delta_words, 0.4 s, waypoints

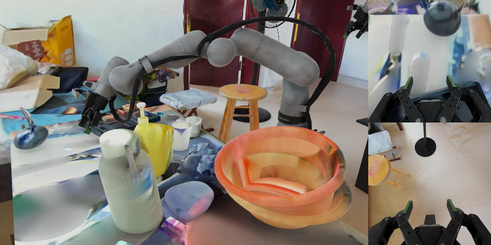R 957 208 1756, -18 88 45, 94 1 34, 91. L -427 518 1144, -48 81 -33, -55 2 84, 91. Camera 564, 0 39 92, 100 0 0

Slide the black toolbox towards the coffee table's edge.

L left 3 down 20 away 5 tipaway 2 cw 1 open 1
